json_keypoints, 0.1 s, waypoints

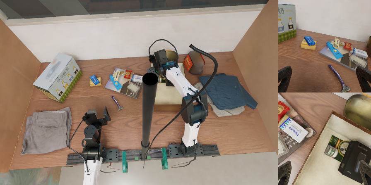R 485 -117 191, 55 11 -83, 39 -91 13, 93. L 239 250 173, 99 1 -16, 4 -98 19, 94. Camera -104 18 1007, 47 -2 -88, -6 -100 -2
{"right": {"points": [418.5, -129.9, 290.4, 463.0, -65.1, 183.6, 506.6, -168.0, 198.8]}, "left": {"points": [120.4, 248.5, 191.4, 241.3, 194.0, 183.5, 236.5, 305.8, 161.7]}}

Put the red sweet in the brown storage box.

{"right": {"points": [428.1, -83.0, 287.8, 460.8, -9.2, 182.4, 525.7, -101.0, 199.5]}, "left": {"points": [120.4, 248.5, 191.6, 241.3, 193.9, 183.8, 236.6, 305.7, 162.0]}}
